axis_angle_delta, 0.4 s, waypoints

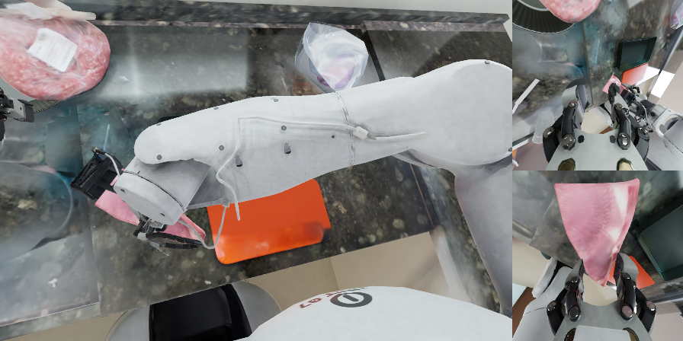R 301 115 79, 2 0 -100, 76 -65 1, 56. L 451 299 184, 15 -53 -84, -4 -85 53, 37. Camera 176 172 710, 26 -36 -90, -23 -92 30

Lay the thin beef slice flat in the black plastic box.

right position: 9.1 -11.2 0.1; rotation: 0.01 0.03 1.00 27.0; gripper: 5.0
left position: 0.0 0.0 0.0; rotation: -0.15 0.99 0.07 0.1; gripper: 3.6
